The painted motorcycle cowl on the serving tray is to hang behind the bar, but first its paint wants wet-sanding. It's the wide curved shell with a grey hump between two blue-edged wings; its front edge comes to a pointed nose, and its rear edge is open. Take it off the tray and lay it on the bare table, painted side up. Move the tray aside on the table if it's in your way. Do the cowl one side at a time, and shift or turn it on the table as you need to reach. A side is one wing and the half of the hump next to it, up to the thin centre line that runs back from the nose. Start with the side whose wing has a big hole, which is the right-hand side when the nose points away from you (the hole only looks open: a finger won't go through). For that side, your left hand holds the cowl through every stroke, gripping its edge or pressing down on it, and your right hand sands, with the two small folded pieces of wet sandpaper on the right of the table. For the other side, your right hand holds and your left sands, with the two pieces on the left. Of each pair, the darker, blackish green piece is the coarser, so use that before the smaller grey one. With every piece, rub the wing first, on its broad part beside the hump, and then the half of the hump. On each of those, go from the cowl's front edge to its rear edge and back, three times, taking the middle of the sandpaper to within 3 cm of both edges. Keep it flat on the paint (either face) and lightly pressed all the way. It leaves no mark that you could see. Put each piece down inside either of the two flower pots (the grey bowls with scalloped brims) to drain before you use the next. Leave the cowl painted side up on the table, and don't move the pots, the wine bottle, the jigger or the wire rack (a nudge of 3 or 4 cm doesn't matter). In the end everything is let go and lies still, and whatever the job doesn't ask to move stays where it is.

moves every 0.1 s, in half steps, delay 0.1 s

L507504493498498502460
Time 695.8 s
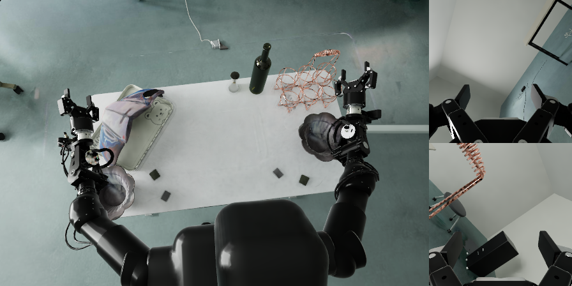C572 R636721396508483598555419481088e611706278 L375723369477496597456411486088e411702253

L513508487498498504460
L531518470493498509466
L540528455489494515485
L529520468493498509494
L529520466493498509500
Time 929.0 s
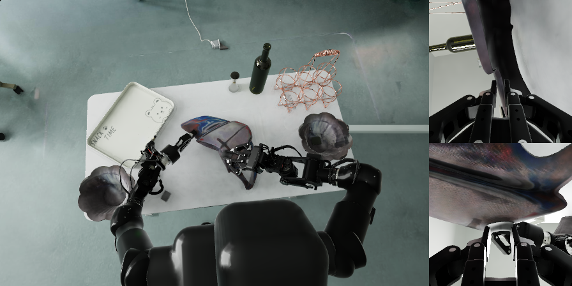C572 R513765318424556533463504407027e614698280 L482775346564521574524403506014e432727248

R490500503502500500490e494508501 L503520490496502506490
R488504501e492510501 L503520490496504506490
R490504499e494508501 L503520490496504506490
R496504500 L503520490498502506490
L503520490498502506490
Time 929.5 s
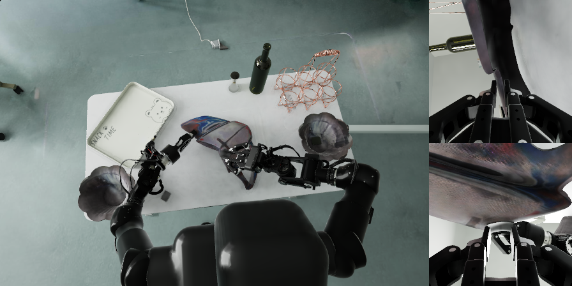C572 R512765319424556534463506407027e613699280 L482775346564521574524403507014e432727248

L503520488496502506490
L503520488496504506490
L503520490496504506490
L503520490498504504490
L503520490498502506490
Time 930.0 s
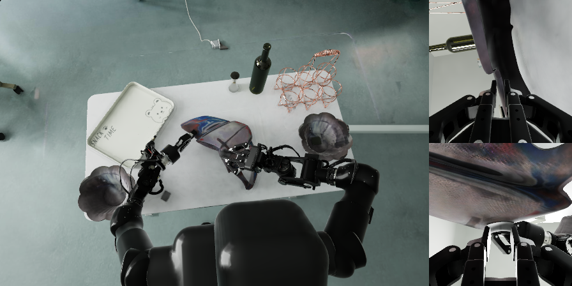C572 R512765319424556534463506407027e613699280 L482775346564521574524403506014e432727248

L503520490496502506490
L503520488496502506490
L503520488496502506490
L503520490496502506490
L503520490496504506490
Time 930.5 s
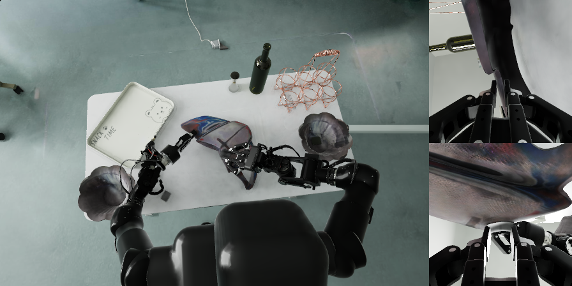C572 R512765319424556534463506407027e613700280 L482775346564521574524403506014e432727248

L503520490496504506490
L503520490496502506490
R504502504506504500490 L503520488496502506490
R509500509510508501490 L503520488496502506490
R513502513504510504490 L503520490498504504490
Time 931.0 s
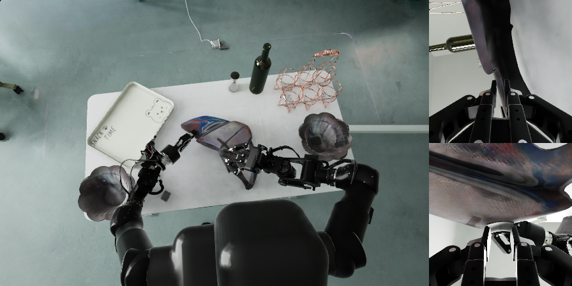C572 R512764319424555536462508408027e613700279 L482775346564521574524403507014e432727248

R515504517497510508490 L503520490498504504490
R516504521495510510490 L503520490496502506490
R520504524497510510490 L503520488496502506490
R522506524497510508490 L503520488496502506490
R522506522495512508490 L503520488496502506490
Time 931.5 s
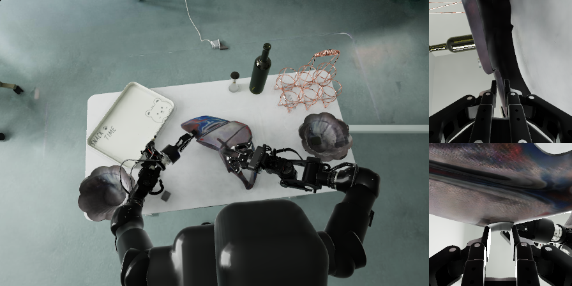C572 R514764322422549540456502410027e615702277 L482775346564521574524403506014e432727249

R522506522494512505490 L503520488496504506490
R522508522494510505490 L503520488496504506490
R522508522496510506490 L503520488496504506490
R522506522498512504490 L503520488496504506490
R520506520496512504490 L503520488496504506490
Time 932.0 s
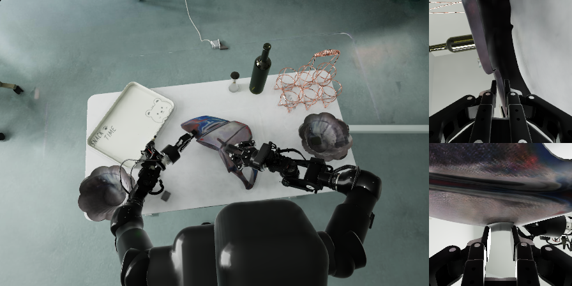C572 R517765325422545543450495414027e616704275 L482775346564521574524403506014e432727248

R520506520496510504490 L503520488496504506490
R520508520498510502490 L503520488496502506490
R522508522496510502490 L503520488496502506490
R522508522496510502490 L503520488498504506490
R524508522496512502490 L503520488498504504490
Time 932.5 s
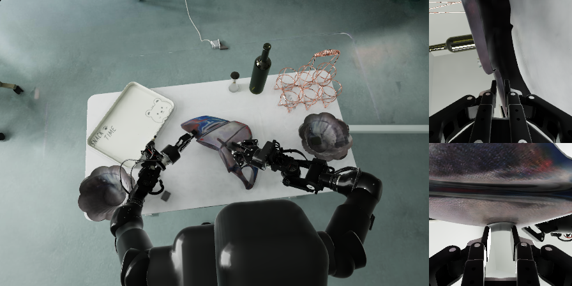C572 R520765328423544546444489418027e616705274 L482775346564521574524403507014e432727248

R521508518496510502490 L503520488496504506490
R520508520496510502490 L503520488496504506490
R522508520496510502490 L503520488496502506490
R521508518496510502490 L503520488496502506490
R521508518496510502490 L503520488496504506490
